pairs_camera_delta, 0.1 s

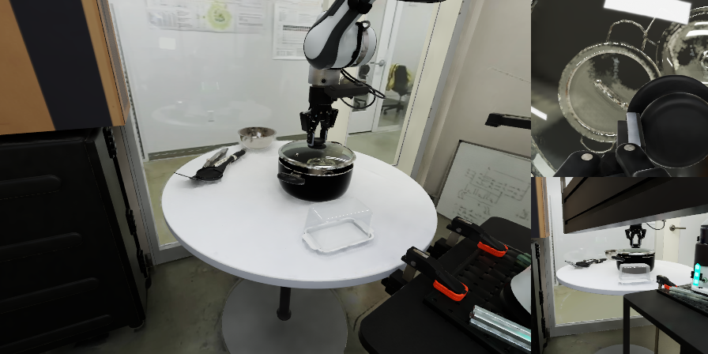R 164 -119 817, -1 90 44, -84 23 -50, 48. Camera 423, 2 -90 -44

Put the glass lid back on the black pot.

position x=-1 y=+1 z=+0 rotation rx=-0.1 ry=-0.1 rz=+0.0 grip=-40
